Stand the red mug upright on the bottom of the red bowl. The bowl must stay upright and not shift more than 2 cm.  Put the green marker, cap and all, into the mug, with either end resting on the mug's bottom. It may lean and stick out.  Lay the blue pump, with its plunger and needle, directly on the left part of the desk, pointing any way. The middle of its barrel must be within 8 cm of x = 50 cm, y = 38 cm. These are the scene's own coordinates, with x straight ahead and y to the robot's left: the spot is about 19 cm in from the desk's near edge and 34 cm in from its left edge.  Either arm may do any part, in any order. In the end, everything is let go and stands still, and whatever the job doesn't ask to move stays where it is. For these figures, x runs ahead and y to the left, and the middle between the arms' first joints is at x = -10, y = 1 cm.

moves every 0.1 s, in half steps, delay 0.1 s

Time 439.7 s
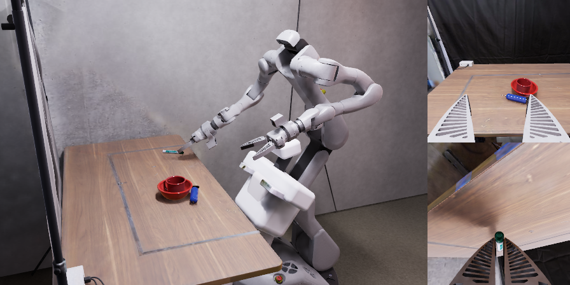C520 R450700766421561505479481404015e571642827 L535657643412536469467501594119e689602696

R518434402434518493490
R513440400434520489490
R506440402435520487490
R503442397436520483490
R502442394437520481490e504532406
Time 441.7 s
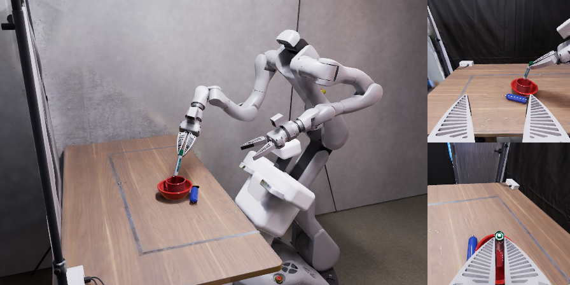C520 R462666662473564428404479517015e552645758 L535657643412536469467501594119e689602696

hold
hold
R496518501
R496540499
R498558499e506512525
R499564497e502512530
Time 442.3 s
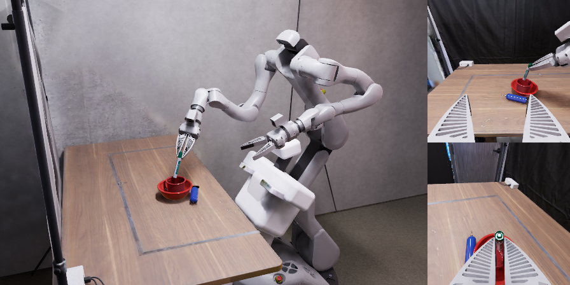C520 R461670661473563427404479518015e553646758 L535657643412536469467501594119e689602696

R492568505
R495568502
R497556501
R498546499
R498532499e500504513
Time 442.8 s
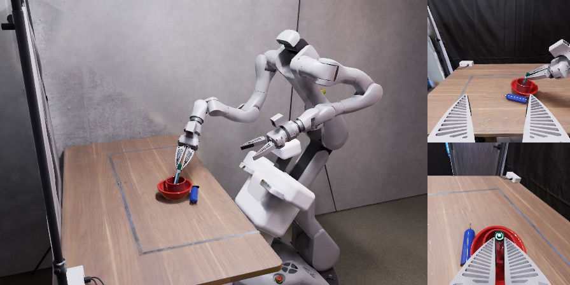C520 R460684661473564428404479518015e555648762 L535657643412536469467501594119e689602696

R500524500e497504514
R499514504502498501522
R499504502501498503522
R501500498499498502520
hold
